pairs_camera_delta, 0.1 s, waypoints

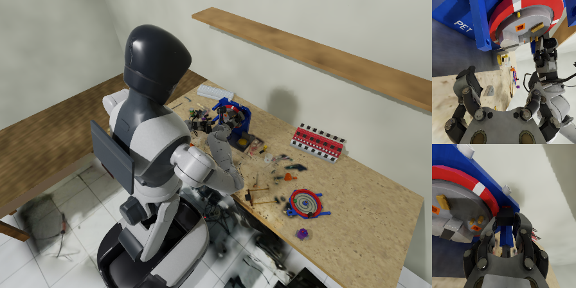R 153 -184 1352, 60 -62 51, 57 -12 -81, 35. L -18 -120 1446, 98 1 18, 17 -36 -91, 103. Camera 1164, 0 -63 -77

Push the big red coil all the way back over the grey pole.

R: position x=+2 y=-2 z=+2 rotation rx=-0.1 ry=-0.2 rz=-0.2 grip=-35 | L: position x=+0 y=+0 z=+1 rotation rx=+0.0 ry=-0.1 rz=+0.0 grip=-1
